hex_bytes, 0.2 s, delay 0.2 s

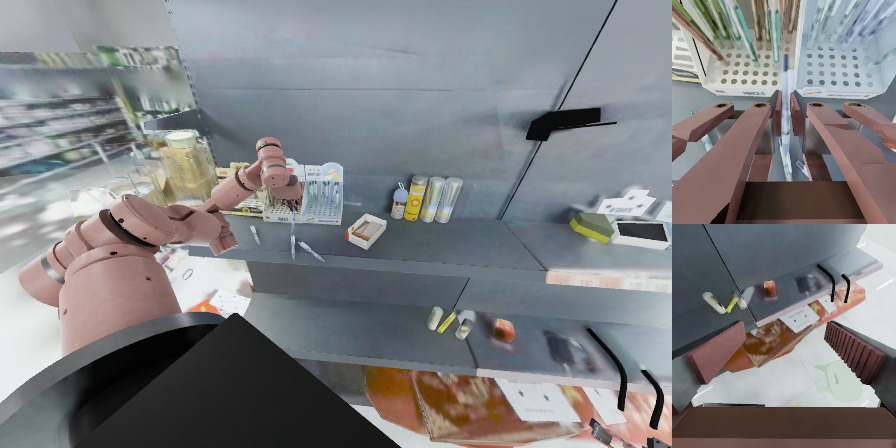R 684 745 156, 39 69 61, 83 3 -56, 81. L -154 437 718, 1 83 56, 100 1 -2, 9. Base. Head 34 34. Camera 529, 0 58 82, 100 0 0

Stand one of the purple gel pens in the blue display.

8008008008008008000008E69747B27C6AB1801EF8800800800800800
